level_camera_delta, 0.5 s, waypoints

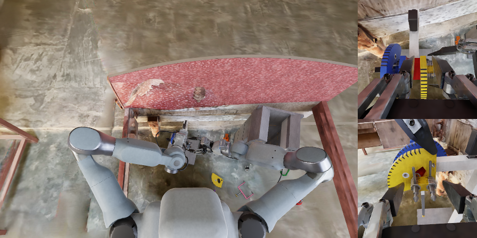R 50 1159 356, -90 37 23, 25 0 97, 64. L 30 1104 371, 16 81 56, 97 -2 -25, 29. Camera 1549, 0 91 40, 100 0 0

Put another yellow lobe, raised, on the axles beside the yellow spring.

R537487490499501499524 L484476478498505497501
